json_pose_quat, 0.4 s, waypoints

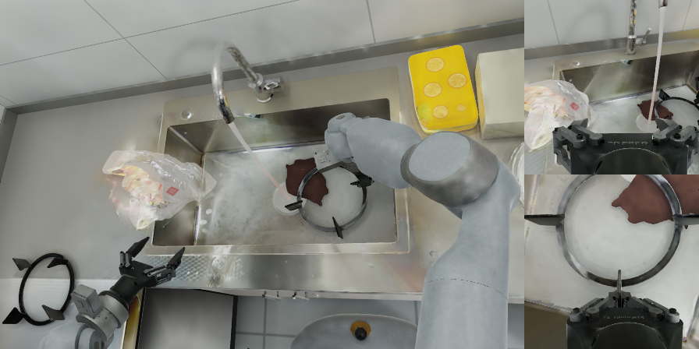R 509 -83 44, -1 -1 -100, 97 25 -1, 4. L 303 342 331, 79 -21 -57, -25 -97 0, 102. Camera 140 -212 1169, 33 34 -88, 4 -94 -35
{"right": {"position": [0.509, -0.083, 0.044], "rotation": [0.003, -0.612, -0.791, 0.006], "gripper": 0.004}, "left": {"position": [0.303, 0.342, 0.331], "rotation": [0.061, 0.879, -0.113, 0.459], "gripper": 0.102}}

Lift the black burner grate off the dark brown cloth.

{"right": {"position": [0.514, -0.082, 0.065], "rotation": [0.001, -0.616, -0.788, 0.001], "gripper": 0.000}}
